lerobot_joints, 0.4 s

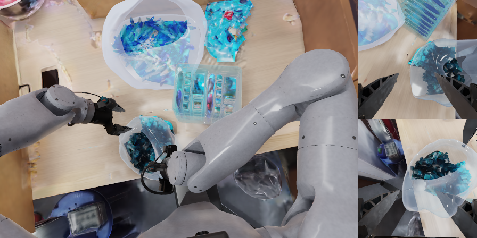R joints -10 -66 -30 -131 104 32 -46, 181 77 118, 13 40 -91, 96 -28 1, 82. L joints -20 -48 67 -90 -78 3 -38, 377 184 103, -5 -50 -87, -94 -26 20, 83. Camera 147 -37 856, 25 3 -97, -20 -98 -9
{"right_j1.pos": -9.8, "right_j2.pos": -65.8, "right_j3.pos": -29.6, "right_j4.pos": -131.2, "right_j5.pos": 103.5, "right_j6.pos": 31.5, "right_j7.pos": -46.5, "right_grip.pos": 100, "left_j1.pos": -19.7, "left_j2.pos": -47.7, "left_j3.pos": 67.0, "left_j4.pos": -89.6, "left_j5.pos": -77.7, "left_j6.pos": 3.3, "left_j7.pos": -38.3, "left_grip.pos": 100}

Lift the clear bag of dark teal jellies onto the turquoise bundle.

{"right_j1.pos": -10.4, "right_j2.pos": -66.7, "right_j3.pos": -29.7, "right_j4.pos": -130.6, "right_j5.pos": 103.3, "right_j6.pos": 31.4, "right_j7.pos": -46.2, "right_grip.pos": 99, "left_j1.pos": -19.7, "left_j2.pos": -47.7, "left_j3.pos": 67.0, "left_j4.pos": -89.6, "left_j5.pos": -77.7, "left_j6.pos": 3.3, "left_j7.pos": -38.3, "left_grip.pos": 100}
